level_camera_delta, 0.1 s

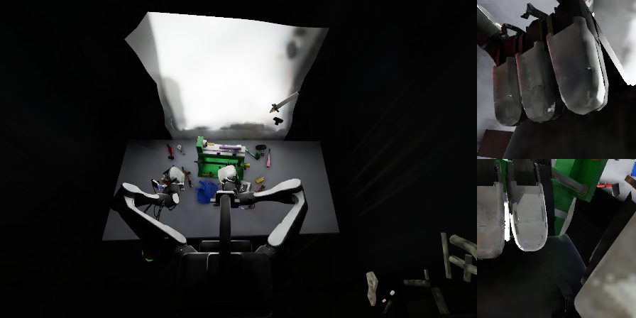R -29 1249 580, -36 93 9, 10 14 -99, 89, tips 34 133 70, 39 16 79, 26 76 4, 40 74 -8, 53 73 -26. L -361 1290 597, -16 98 6, 24 -2 97, 20, tips 37 -96 69, 36 -49 71, 20 -73 12, 33 -72 -2, 47 -71 -16. Camera 1301, 2 86 51, 100 -2 0

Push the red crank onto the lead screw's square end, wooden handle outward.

R500500500500500500505t500499500i500500500m500500500 L498477497499499500480
